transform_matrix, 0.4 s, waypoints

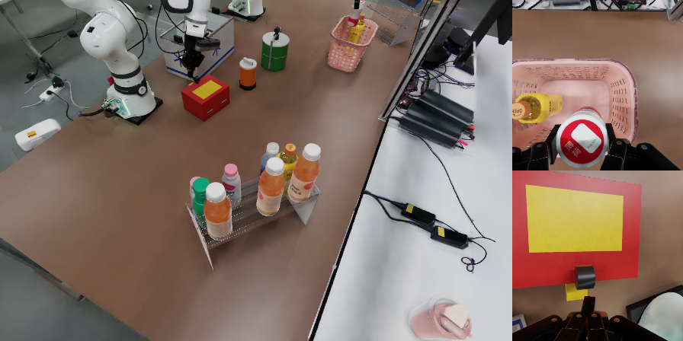R 159 -341 131, -7 -30 -95, -18 -93 31, 0. L 662 309 307, 24 -1 -97, 3 -100 1, 51. Camera 867 -1152 877, -24 54 -81, 88 47 5
right matrix: 0.982 -0.177 -0.067 0.159 -0.189 -0.935 -0.301 -0.341 -0.009 0.309 -0.951 0.131; gripper: 0.000
left matrix: 0.971 0.026 0.236 0.662 0.028 -1.000 -0.007 0.309 0.236 0.013 -0.972 0.307; gripper: 0.051

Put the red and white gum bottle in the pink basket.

right matrix: 0.982 -0.178 -0.059 0.160 -0.188 -0.935 -0.302 -0.342 -0.001 0.308 -0.951 0.133
left matrix: 0.975 0.011 0.220 0.685 0.011 -1.000 0.001 0.312 0.220 0.001 -0.976 0.299; gripper: 0.011
